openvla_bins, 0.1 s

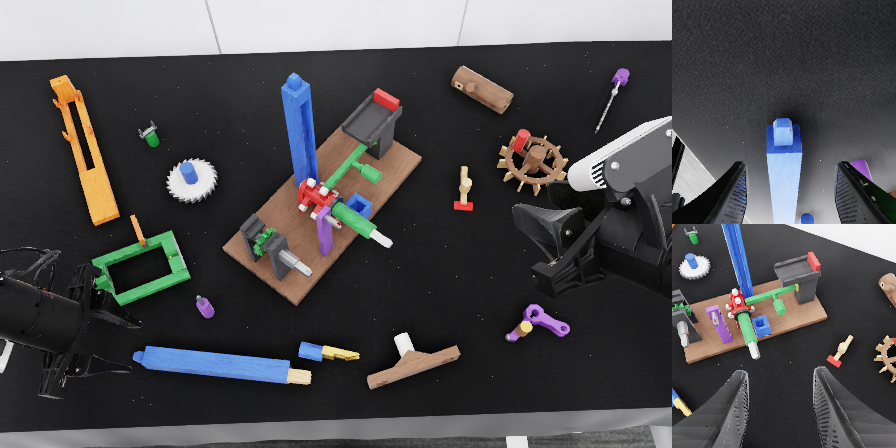R 175 -14 467, -42 -29 86, 84 -47 25, 34. L -253 143 664, 52 41 75, 10 -90 43, 47. Camera 704, -2 -47 -88

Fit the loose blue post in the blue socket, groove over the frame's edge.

128 128 128 128 128 128 87 128 128 128 127 128 128 120
